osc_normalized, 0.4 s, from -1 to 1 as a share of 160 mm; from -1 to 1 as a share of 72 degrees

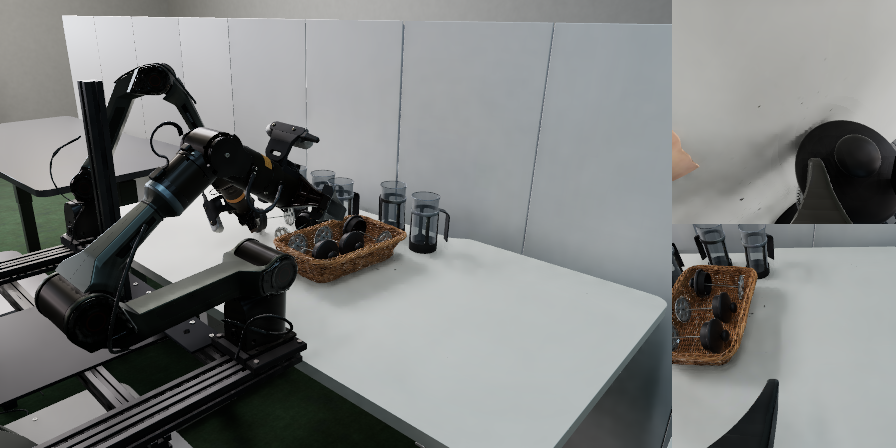R 107 -313 273, 85 1 -53, -1 -100 -2, 98. L 366 203 50, 61 36 -71, 21 78 58, 43. Camera -487 -923 558, 68 64 -35, 69 -72 1

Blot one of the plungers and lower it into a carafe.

[0.000, 0.000, 0.000, 0.000, 0.000, 0.000, -1.00, -0.002, 0.016, -0.029, 0.000, 0.000, 0.000, 0.14]
